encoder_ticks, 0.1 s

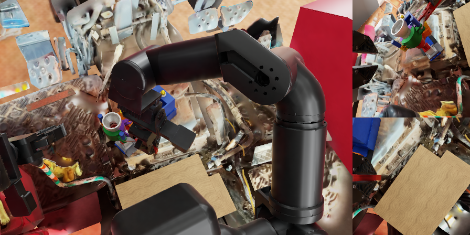R joints 40 -167 -46 -99 9 -56 32, 352 -62 271, -1 -2 -100, -59 80 -1, 10. L joints 0 159 -1 -131 -19 -9 17, 441 151 378, 50 -50 -71, 34 87 -37, 21. Camera 7 4 1167, 41 -16 -90, -38 -93 0
2505,152,1528,917,2156,1408,2416,10,2053,3852,2038,557,1835,1941,2238,21

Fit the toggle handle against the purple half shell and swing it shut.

2506,162,1538,901,2087,1453,2470,0,2053,3852,2038,557,1835,1941,2238,21
